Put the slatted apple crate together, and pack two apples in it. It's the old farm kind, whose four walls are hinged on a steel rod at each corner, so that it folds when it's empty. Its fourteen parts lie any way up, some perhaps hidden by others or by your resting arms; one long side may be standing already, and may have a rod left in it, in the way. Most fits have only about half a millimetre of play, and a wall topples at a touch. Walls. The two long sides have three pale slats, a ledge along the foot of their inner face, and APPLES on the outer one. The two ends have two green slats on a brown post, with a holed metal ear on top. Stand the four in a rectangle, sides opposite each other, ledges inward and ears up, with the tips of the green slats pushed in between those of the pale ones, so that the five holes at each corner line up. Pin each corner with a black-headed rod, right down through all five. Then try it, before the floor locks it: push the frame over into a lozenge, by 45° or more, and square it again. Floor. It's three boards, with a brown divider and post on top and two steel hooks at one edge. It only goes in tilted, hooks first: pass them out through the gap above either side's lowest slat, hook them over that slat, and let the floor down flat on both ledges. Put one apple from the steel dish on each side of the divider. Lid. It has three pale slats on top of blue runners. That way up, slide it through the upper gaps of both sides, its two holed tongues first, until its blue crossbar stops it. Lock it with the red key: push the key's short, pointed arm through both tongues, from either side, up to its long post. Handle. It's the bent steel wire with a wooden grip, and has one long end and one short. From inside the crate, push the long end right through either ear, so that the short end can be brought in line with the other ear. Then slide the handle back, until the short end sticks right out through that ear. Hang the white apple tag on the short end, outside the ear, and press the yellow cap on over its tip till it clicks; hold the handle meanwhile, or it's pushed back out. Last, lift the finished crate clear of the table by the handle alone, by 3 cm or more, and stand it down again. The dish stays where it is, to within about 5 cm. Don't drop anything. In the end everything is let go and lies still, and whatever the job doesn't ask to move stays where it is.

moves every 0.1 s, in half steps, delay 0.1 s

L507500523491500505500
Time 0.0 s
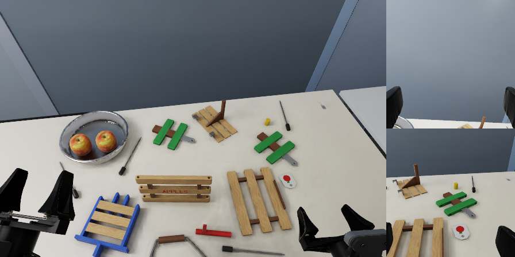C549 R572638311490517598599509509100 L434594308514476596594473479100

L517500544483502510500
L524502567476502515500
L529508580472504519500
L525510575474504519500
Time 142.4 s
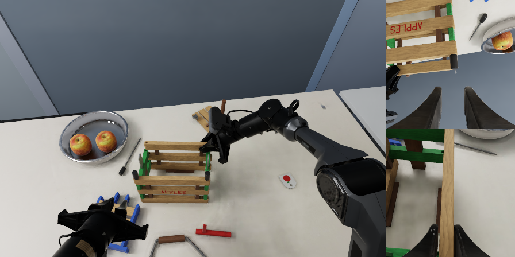C549 R503655365426567502503500600012 L457629310509562578402492517023

R491502489
R491502489
R491502489
R491502491
R493502493
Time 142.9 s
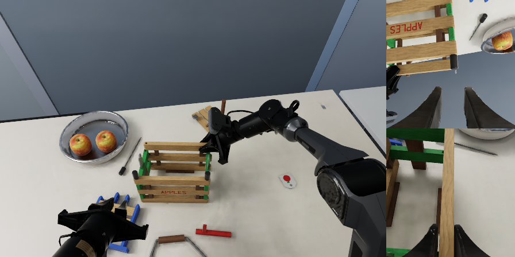C549 R502655365426567502503500600012 L457629310509562578402492517023

R496502496
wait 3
R498500498
R496500498498498500490
hold
hold
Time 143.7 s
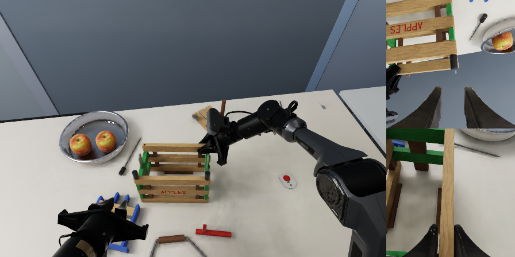C549 R501655364426567501502500600012 L457629310509562578402492517023

hold
hold
hold
hold
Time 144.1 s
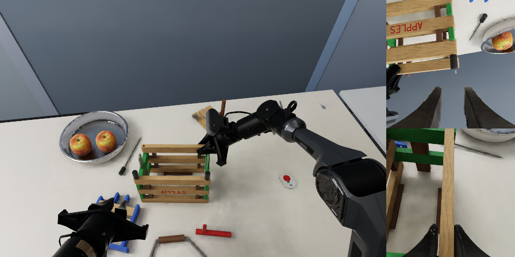C549 R501655363426567500501500600012 L457629310509562578402492517023

hold
hold
hold
R504498504
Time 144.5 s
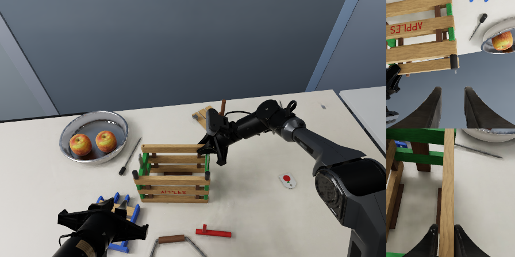C549 R501655363426567500500500600012 L457629310509562578402492517023

R504498504500502500490
R504498504
R504500504
R504500504
R504498504
R502498504
R502500502
R502498504
R504498504502504500490
R502498504
R502500504
R502500504
R502498502
R504498502
R504498504
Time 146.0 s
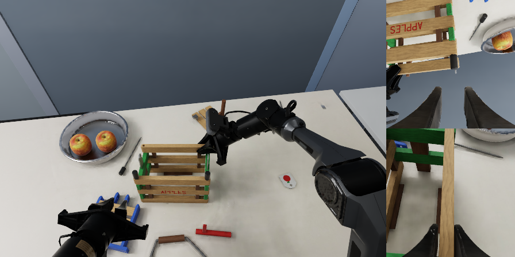C549 R501655364426567500501501600012 L457629310509562578402492517023

R502498504
R502498504
R502498504
R502498504
R502500504
R502500504
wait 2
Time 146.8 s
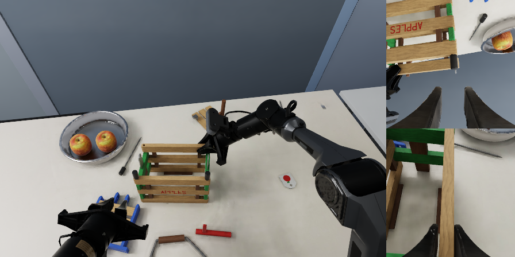C549 R501655364426567501501500600012 L457629310509562578402492517023

hold
hold
hold
hold
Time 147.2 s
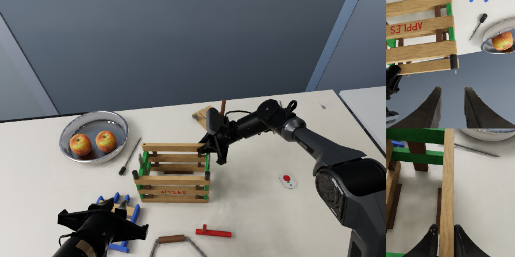C549 R501655364426567501502500600012 L457629310509562578402492517023

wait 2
R500500498498500502523
R500500498500500502523
R500500498500500500517
hold
R500504496
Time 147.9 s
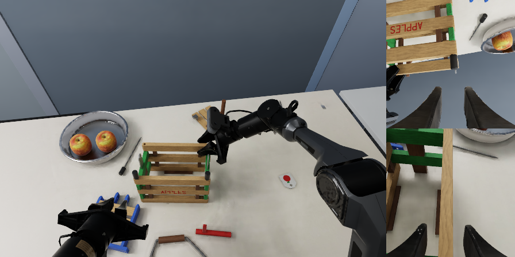C549 R501654365425566502503500600034 L457629310509562578402492517023

R500504496
R500504498
R517488496
R533474496
R543464497
R547460493496500500500
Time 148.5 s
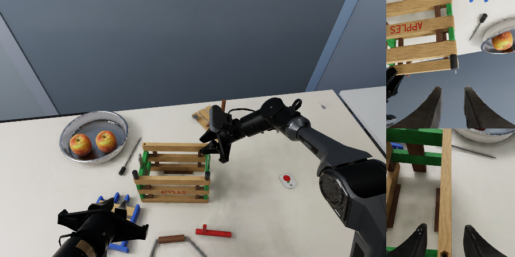C549 R504652365425566503503499600034 L457629310509562578402492517023

R539466496488510503500
R528466499483518504500
R524468505479528508500
R523470507475534511500
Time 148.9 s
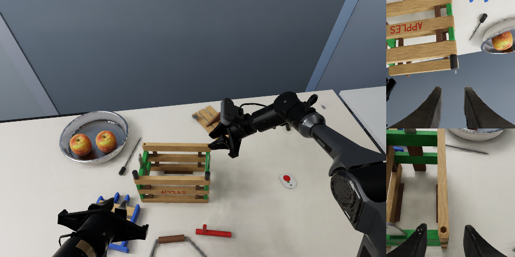C549 R510646365425566505511505599034 L457629310509562578402492517023

R523474509472538513500
R522476515470540515500
R520478518472540517500
R520478522472542517500
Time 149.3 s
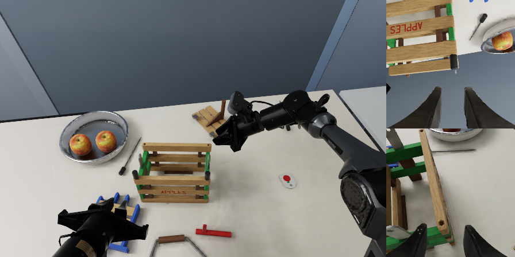C549 R514642366423562511529520594034 L457629310509562578402492517023

R521480525472542519500
R521482527472542519500
R521484527472542519500
R521484529474542519500
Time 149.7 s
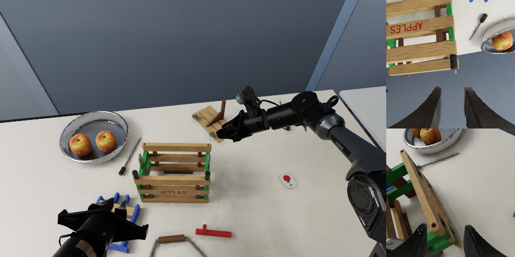C549 R517640370421558519547537580034 L457629310509562578402492517023

R523486529474540519500
R523488529474540519500
R525490529473540521500
R525490531473540521500
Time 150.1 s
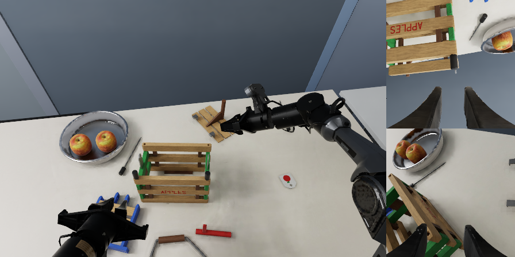C549 R521639373421554529559553562034 L457629310509562578402492517023

R527492531473540521500
R527492531473540521500
R527494531473540523500
R529496531473540523500
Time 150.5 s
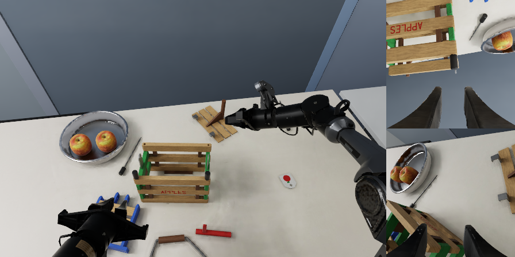C549 R525638378423551538563567539034 L457629310509562578402492517023

R529498531475540523500
R531498532475538523500
R531500532475538523500
R533500530475538523500
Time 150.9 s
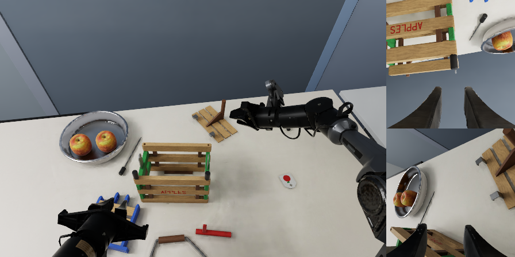C549 R530638382426548547561578515034 L457629310509562578402492517023

R533504530475540525500
R535508530475538525500
R535508530475538525500
R537510530475538525500
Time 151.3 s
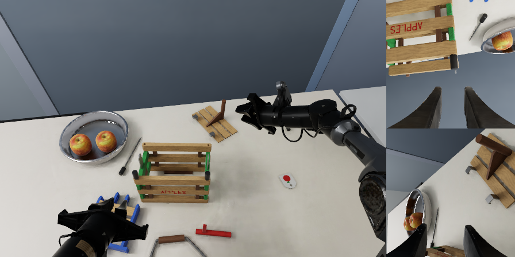C549 R534639386431546556551586492034 L457629310509562578402492517023

R537516528473538525500
R537520528473538527500
R537522528475538527500
R539524529475538527500
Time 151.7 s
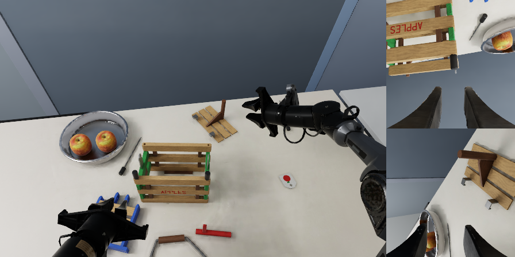C549 R540640390438545564533589468034 L457629310509562578402492517023

R539524527475538527500
R539526527475538527500
R539528525475538527500
R541528525475538527500
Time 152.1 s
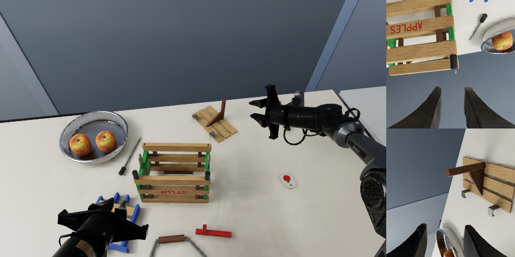C549 R545643393445546570515588454034 L457629310509562578402492517023

R542530523477538527500
R544530521477538527500
R544530521477538527500
R544532521476538529500
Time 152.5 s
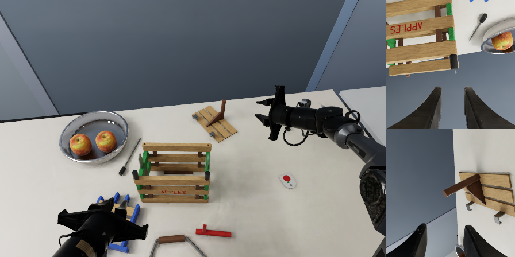C549 R551646396453547575491582443034 L457629310509562578402492517023

R542534519478538530500
R542534519478538530500
R544534517478538530500
R545536515478538530500
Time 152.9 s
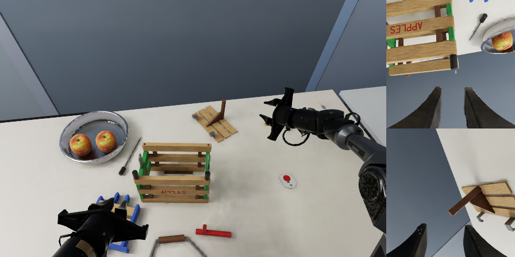C549 R558650399463550578464570438034 L457629310509562578402492517023

R545536515481540528500
R545538515481540528500
R545540513480540530500
R545540511480540530500
